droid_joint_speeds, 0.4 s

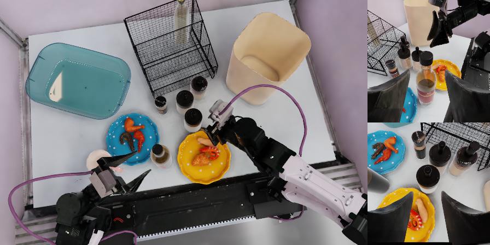R joints 40 55 34 -5 0 -1, 242 -96 173, 69 59 -43, 65 -76 0, 49. L joints -22 13 20 -3 40 -4, 141 125 258, 45 -89 8, -89 -45 0, 60. Camera 25 17 1046, 26 -4 -97, -17 -99 -1

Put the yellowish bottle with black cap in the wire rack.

[0.00, 0.00, 0.00, 0.00, -0.01, 0.00, 0.44, -0.53, 0.38, -0.27, 0.77, -0.65, 0.13, 0.30]
